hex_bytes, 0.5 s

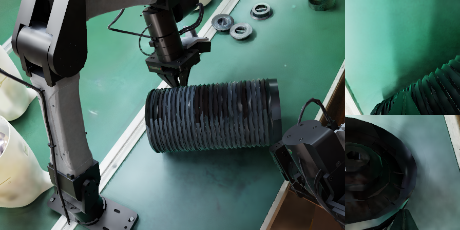R 60 650 381, -30 58 76, 33 81 -48, 0. L -123 643 552, 7 95 -31, 81 -23 -54, 0. Camera 706, -18 78 59, 98 22 0

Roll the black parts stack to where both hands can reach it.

A0173E93F8626E87ACFFF65580B85179682F80EFFF
